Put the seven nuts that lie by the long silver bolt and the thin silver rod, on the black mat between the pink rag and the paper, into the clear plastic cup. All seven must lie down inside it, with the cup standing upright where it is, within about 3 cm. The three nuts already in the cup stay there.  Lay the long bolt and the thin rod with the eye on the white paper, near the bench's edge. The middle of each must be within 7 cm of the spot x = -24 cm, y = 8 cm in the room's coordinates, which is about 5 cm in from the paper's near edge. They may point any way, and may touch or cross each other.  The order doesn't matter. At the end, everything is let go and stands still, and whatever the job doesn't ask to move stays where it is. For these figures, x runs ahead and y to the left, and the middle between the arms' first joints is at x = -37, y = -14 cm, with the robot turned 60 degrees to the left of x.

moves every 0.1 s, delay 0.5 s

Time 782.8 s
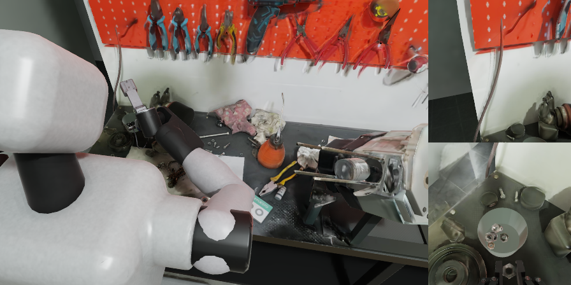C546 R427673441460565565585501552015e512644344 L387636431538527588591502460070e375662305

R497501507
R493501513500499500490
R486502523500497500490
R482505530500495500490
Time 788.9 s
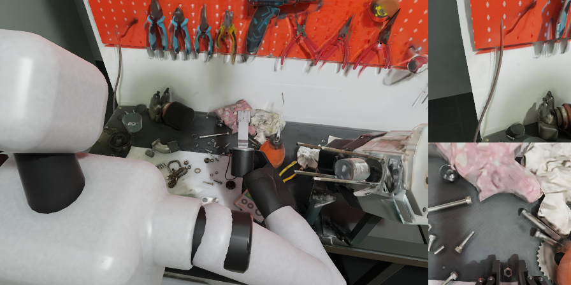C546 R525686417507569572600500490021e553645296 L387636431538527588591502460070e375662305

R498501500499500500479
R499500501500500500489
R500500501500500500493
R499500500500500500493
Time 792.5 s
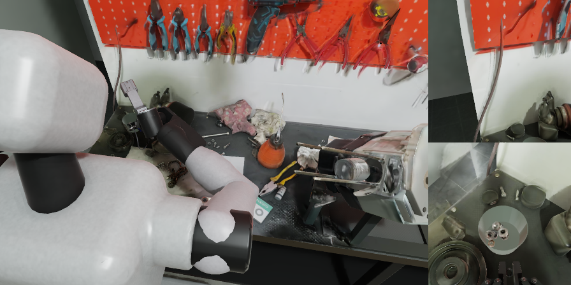C546 R428672440460565565585501553008e515643345 L387636431538527588591502460070e375662305

R497501505
R494501510500498500493
R489505516500496500493
R487508522501496500493
R490513517
R494516511
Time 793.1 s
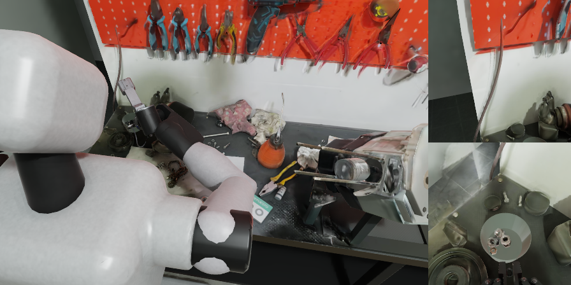C546 R426672442459565564584500554008e513640347 L387636431538527588591502460070e375662305

R498513504
R500506501
R500501500500500500514e502495503
R500501500500500500510e502495503
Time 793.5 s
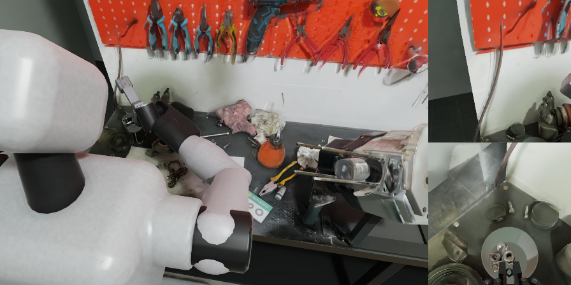C546 R421675448455564563582500558007e509637351 L387636431538527588591502460070e375662305

R503500502500500499508
R504501502
R503501501
R502501501
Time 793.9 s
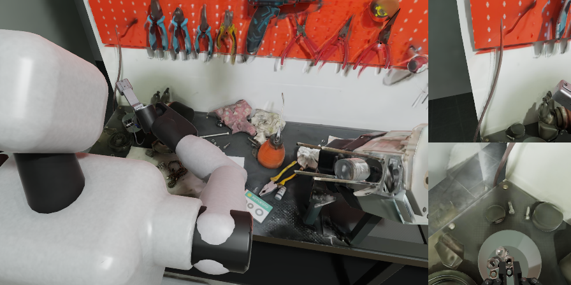C546 R420679450455564562581500558008e507636352 L387636431538527588591502460070e375662305

R502501501
hold
hold
hold
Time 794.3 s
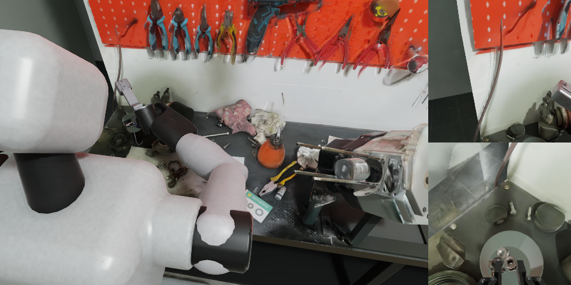C546 R420678450455564562581500558017e507634352 L387636431538527588591502460070e375662305

R503492497
R505484494
R513479485501507500500
R522480475501514500500
R527490467499517502500
R533497468499519502500
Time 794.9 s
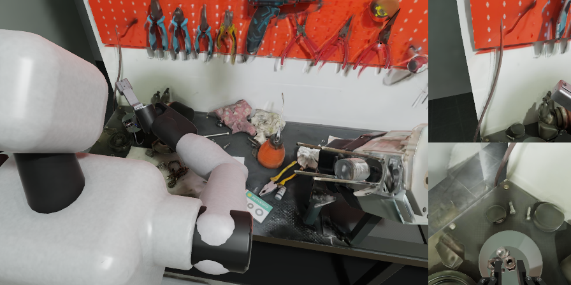C546 R420678450456565562581500558017e508635352 L387636431538527588591502460070e375662305

R538503470499520501500
R538504470499520502500
R539505473499520502500e501522469
R541506476499520501500e498519471
